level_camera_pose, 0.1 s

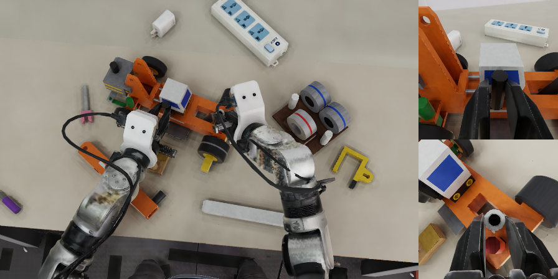R 20 862 333, -48 64 60, 87 29 39, 17. L -81 844 342, 37 26 89, 92 1 -38, 13. Camera 935, 0 95 32, 100 0 0
R505715333452564560587529539017 L480711336537526589592501462013

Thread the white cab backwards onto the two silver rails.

R505715333451564560587530539001 L480711336537526589592501462000
